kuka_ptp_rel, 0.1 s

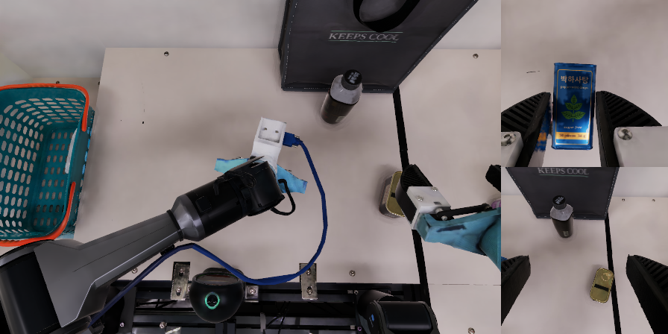R joints -1 42 -66 -1 70 0, 209 -287 465, 76 0 -65, 1 -100 2, 94. L joints -59 107 -85 17 60 -51, 273 -45 241, 34 -8 -94, -26 -97 -1, 40. Camera 111 -27 840, 28 1 -96, 1 -100 -1

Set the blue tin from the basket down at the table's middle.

L: PTP_REL {A1 -1.09, A2 3.58, A3 -3.57, A4 -0.21, A5 -0.34, A6 1.14}
L: GRIP(0.0)
